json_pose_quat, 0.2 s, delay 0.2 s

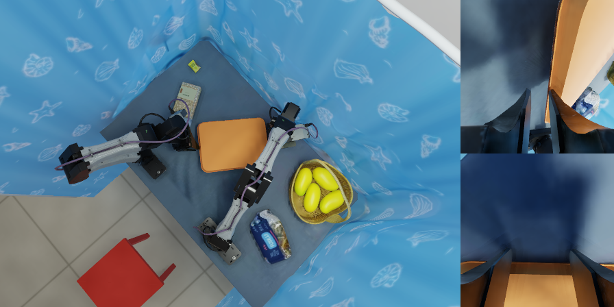R 448 -73 15, 13 -10 -99, -56 -83 1, 59. L 179 112 72, 49 -33 -80, 66 -46 59, 18. Camera 137 -149 1356, 10 11 -99, 74 -67 0
{"right": {"position": [0.448, -0.073, 0.015], "rotation": [0.027, 0.952, -0.294, 0.075], "gripper": 0.059}, "left": {"position": [0.179, 0.112, 0.072], "rotation": [0.274, 0.840, 0.443, 0.150], "gripper": 0.018}}

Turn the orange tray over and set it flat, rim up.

{"right": {"position": [0.439, -0.069, 0.013], "rotation": [0.024, 0.953, -0.295, 0.060], "gripper": 0.060}, "left": {"position": [0.202, 0.095, 0.123], "rotation": [0.360, 0.808, 0.427, 0.189], "gripper": 0.020}}
